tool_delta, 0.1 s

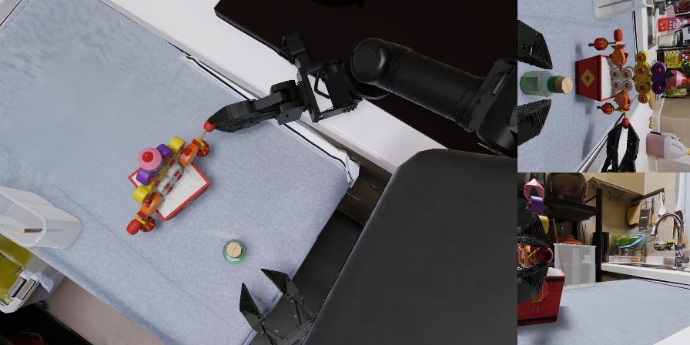R -82 806 279, -96 1 -29, 0 100 2, 20. L -7 819 -5, -56 36 75, 80 0 60, 38. Camera 926, 0 97 22, 100 0 0

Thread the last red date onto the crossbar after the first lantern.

R496500504500500500480 L500500500500500500501
